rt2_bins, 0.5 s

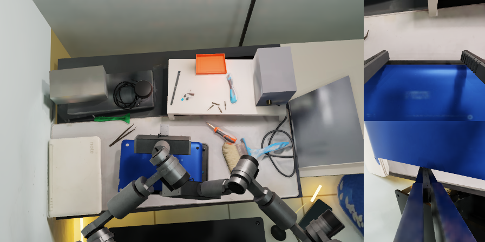R 259 63 60, 4 65 -76, -7 -75 -65, 0. L 439 46 65, 36 -3 -93, -10 -99 -1, 92. Camera 159 8 1310, 26 -1 -97, -7 -100 0

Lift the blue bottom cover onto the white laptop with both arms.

0 126 141 128 128 129 129 255 128 142 128 130 127 128 0
